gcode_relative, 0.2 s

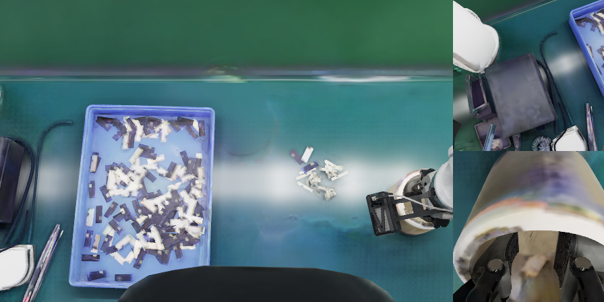R 330 -350 59, 1 0 -100, 98 18 1, 31. L 354 449 293, 76 -31 -57, -37 -93 2, 120. Camera 181 0 984, 26 0 -97, 0 -100 0

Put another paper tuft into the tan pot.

T1 G91 G1 X1.8 Y-0.2 Z2.3 A0.0 B0.0 C0.0 S30.3
